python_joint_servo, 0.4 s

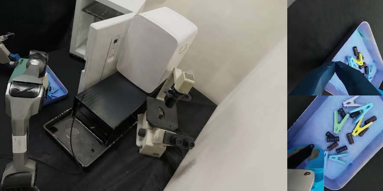R joints 50 116 -93 2 58 60, 319 60 22, 13 14 -98, 82 54 19, 10. L joints 29 87 -48 -43 55 146, 329 276 47, 46 -37 -81, 53 -61 58, 0. Camera -109 -565 900, 71 23 -67, 57 -75 35
right.servo_j([0.880, 2.018, -1.630, 0.042, 1.009, 1.049])
right.gripper.move(0.010)
left.servo_j([0.510, 1.519, -0.839, -0.750, 0.955, 2.544])
left.gripper.move(0.000)

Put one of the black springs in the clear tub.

right.servo_j([0.792, 1.901, -1.685, 0.063, 1.166, 0.935])
right.gripper.move(0.000)
left.servo_j([0.500, 1.514, -0.833, -0.734, 0.939, 2.531])
